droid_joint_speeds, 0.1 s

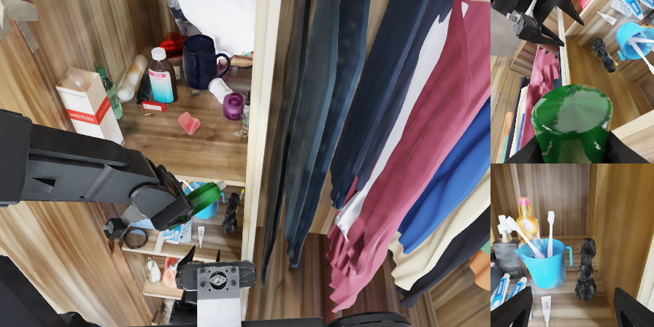R joints -2 -8 66 -89 33 -77 33, 328 42 175, 98 -21 -1, -21 -98 -1, 61. L joints -17 -166 28 131 -42 6 20, 289 76 420, 26 -29 -92, 86 51 8, 36. Camera -85 -9 977, 66 -6 -75, -5 -100 3

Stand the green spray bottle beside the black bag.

[-0.14, 0.25, 0.34, -0.47, -0.56, -0.15, -0.28, 0.36, 0.00, 0.00, 0.00, 0.00, 0.00, 0.00, 0.00, 1.00]
